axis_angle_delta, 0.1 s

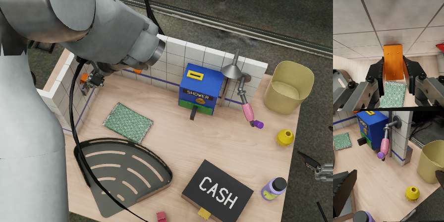R 454 -143 252, 50 71 -50, 82 -57 0, 100. L 471 430 166, 0 49 -87, 100 0 0, 22. Camera 83 78 994, 41 14 -90, 32 -95 0

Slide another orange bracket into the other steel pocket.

right position: 0.0 0.0 0.0
left position: 0.1 0.0 -0.6; rotation: 0.73 -0.69 -0.01 0.3; gripper: 0.0
